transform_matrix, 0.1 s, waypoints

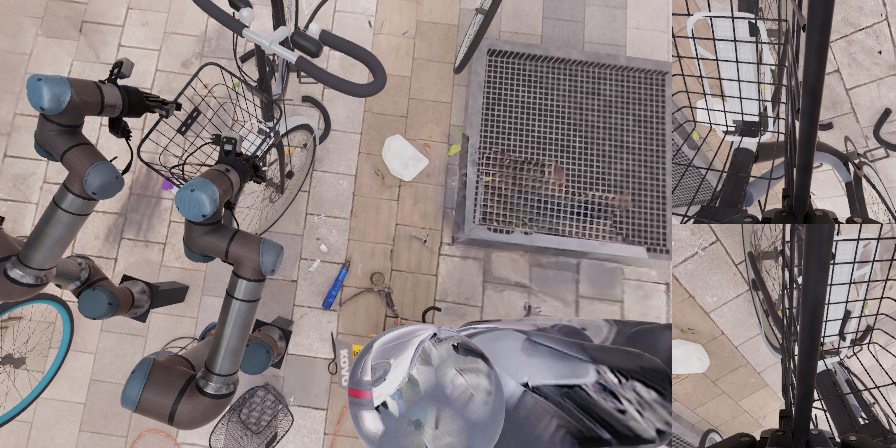R 602 -162 940, 59 4 -81, 28 93 25, 5. L 678 94 945, 47 -30 -83, 27 94 -19, 5. Camera 389 -476 1812, 12 4 -99, 31 -95 0
right matrix: -0.759 0.281 0.588 0.602 0.372 0.927 0.038 -0.162 -0.534 0.247 -0.808 0.940; gripper: 0.005
left matrix: -0.841 0.273 0.468 0.678 0.138 0.943 -0.303 0.094 -0.524 -0.190 -0.830 0.945; gripper: 0.005

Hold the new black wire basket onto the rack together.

right matrix: -0.765 0.270 0.584 0.601 0.365 0.930 0.048 -0.163 -0.530 0.249 -0.810 0.935; gripper: 0.000
left matrix: -0.841 0.274 0.466 0.677 0.133 0.941 -0.312 0.091 -0.524 -0.200 -0.828 0.943; gripper: 0.000
